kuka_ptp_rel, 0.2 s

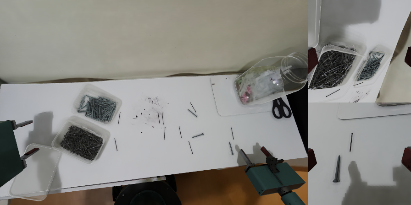R joints 70 -84 70 132 -18 -60 -156, 329 -405 74, 80 4 -60, 0 -100 -6, 86. L joints -113 -110 90 -127 10 123 -85, 460 371 124, 44 -20 -87, 90 4 44, 86. Camera 382 38 697, 27 -12 -96, -11 -99 10

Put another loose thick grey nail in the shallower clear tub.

L: PTP_REL {A1 0.85, A2 -0.02, A3 -0.54, A4 -2.72, A5 1.14, A6 1.40, A7 -0.23}
